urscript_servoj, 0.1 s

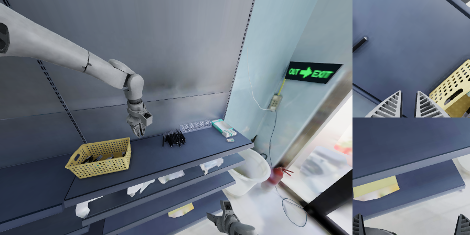R joints -86 0 -1 -113 0 -47 -1, 331 -227 -267, 49 -1 -87, 1 -100 1, 119. L joints -87 36 149 -104 -26 9 -56, 568 247 175, 18 12 -98, -80 59 -8, 17. Base. Camera 59 27 593, 86 0 -50, 0 -100 0
servoj([-1.5067, -0.0016, -0.0130, -1.9695, -0.0073, -0.8200, -0.0117]) # right
rq_move(2) # right
servoj([-1.5217, 0.6266, 2.6022, -1.8208, -0.4529, 0.1576, -0.9859]) # left
rq_move(218) # left
set_base([0.000, 0.000, 0.0000])

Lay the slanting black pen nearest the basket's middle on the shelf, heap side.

servoj([-1.5364, 0.7211, 2.6235, -1.7510, -0.3084, -0.0170, -0.9623]) # left
rq_move(216) # left
set_base([0.000, 0.000, -0.0001])
